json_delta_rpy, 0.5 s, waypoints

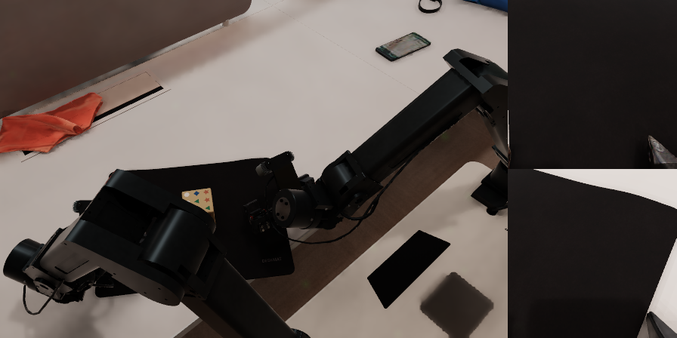R 294 115 17, 79 4 -61, -6 -99 -14, 87. L 407 389 14, 52 -60 -61, -70 -71 9, 87. Camera -59 442 704, 49 -41 -77, -64 -77 0

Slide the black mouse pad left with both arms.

{"right": {"position": {"x": 0.0, "y": -0.1, "z": 0.0}, "rotation": {"roll": 0.6, "pitch": 0.1, "yaw": -0.2}}, "left": {"position": {"x": -0.2, "y": 0.1, "z": -0.6}, "rotation": {"roll": -0.2, "pitch": 0.2, "yaw": 0.0}}}
